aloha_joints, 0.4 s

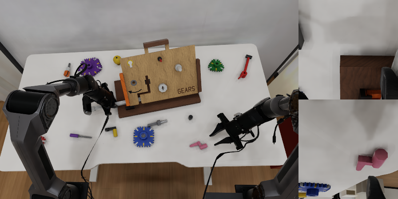R joints -10 121 -43 46 51 17, 210 -220 59, -26 61 -75, -92 -39 0, 30. L joints -8 123 -64 -24 30 -91, 367 202 46, 6 -27 -96, 98 22 0, 14. Camera 14 -10 873, 41 6 -91, 2 -100 -6
[-0.134, 2.152, -1.125, -0.411, 0.532, -1.582, 0.14, -0.169, 2.105, -0.743, 0.803, 0.886, 0.291, 0.30]

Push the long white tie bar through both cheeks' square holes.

[-0.169, 2.175, -1.161, -0.394, 0.540, -1.608, 0.00, -0.169, 2.105, -0.743, 0.803, 0.886, 0.291, 0.29]
